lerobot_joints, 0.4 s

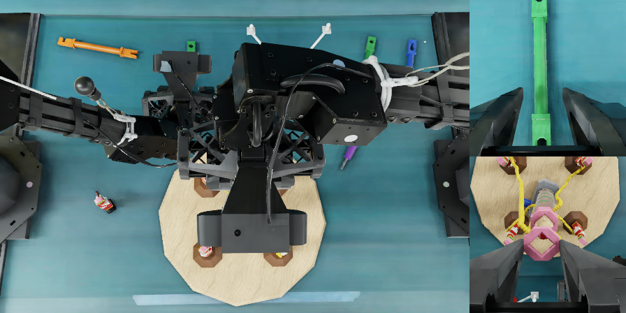R joints 2 23 -38 12 105 -86, -50 -8 275, -18 0 -98, 0 100 0, 30. L joints 6 24 26 -114 -56 50, 195 95 35, 76 -2 -65, -3 -100 0, 33. Camera -160 12 775, 28 -1 -96, 0 -100 1
{"right_j1.pos": 1.6, "right_j2.pos": 22.6, "right_j3.pos": -38.1, "right_j4.pos": 11.5, "right_j5.pos": 104.8, "right_j6.pos": -86.1, "right_grip.pos": 42, "left_j1.pos": 6.1, "left_j2.pos": 23.7, "left_j3.pos": 25.8, "left_j4.pos": -113.8, "left_j5.pos": -56.4, "left_j6.pos": 49.8, "left_grip.pos": 47}

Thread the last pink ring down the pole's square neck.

{"right_j1.pos": 1.6, "right_j2.pos": 22.6, "right_j3.pos": -38.1, "right_j4.pos": 11.5, "right_j5.pos": 104.8, "right_j6.pos": -86.1, "right_grip.pos": 28, "left_j1.pos": 7.0, "left_j2.pos": 23.6, "left_j3.pos": 25.2, "left_j4.pos": -112.8, "left_j5.pos": -56.7, "left_j6.pos": 49.5, "left_grip.pos": 46}
